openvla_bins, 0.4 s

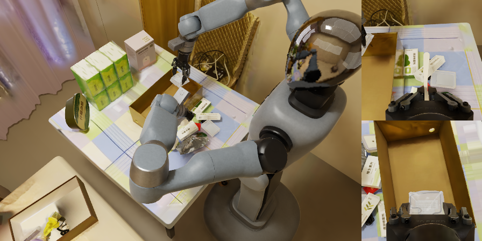R -12 -204 1308, -16 65 74, -65 -64 42, 64. L 54 -27 1211, 37 8 92, 75 56 -35, 9. Camera 1170, 0 -54 -84

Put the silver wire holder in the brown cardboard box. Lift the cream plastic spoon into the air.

128 149 160 128 128 128 57 128 128 128 128 128 128 0
